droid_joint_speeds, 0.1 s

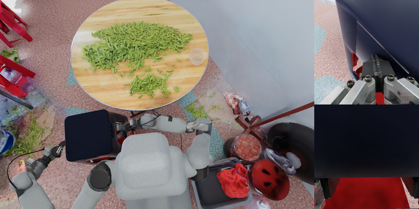R joints -22 67 -49 102 30 -20 -22, 273 279 741, -5 90 -43, 99 10 9, 71. L joints 132 -53 -100 -99 -45 6 70, 221 535 838, 74 -39 -54, -46 -89 1, 0. Camera -6 -40 1935, 36 -2 -93, -9 -100 -1

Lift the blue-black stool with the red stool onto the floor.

[-0.07, -0.28, 0.14, 0.39, 0.20, -0.02, 0.03, 0.31, 0.36, -0.05, -0.31, -0.24, -0.42, 0.17, 0.06, 1.00]
